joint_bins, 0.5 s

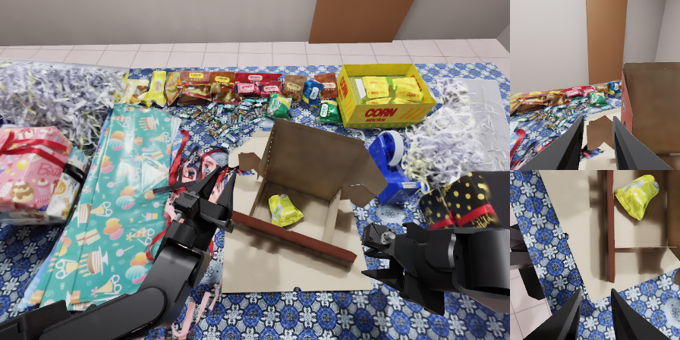R joints 10 56 30 -140 -40 15 69, 274 -170 150, 15 39 -91, 94 -35 0, 29. L joints -1 -34 -62 119 16 44 9, 424 80 185, 92 -37 10, -38 -93 -1, 29. Torso joints 31. Base. Camera 220 24 558, 50 0 -87, 0 -100 0

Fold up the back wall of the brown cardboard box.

129 129 126 128 127 128 128 77 127 128 129 128 129 128 128 75 128 128 128 128
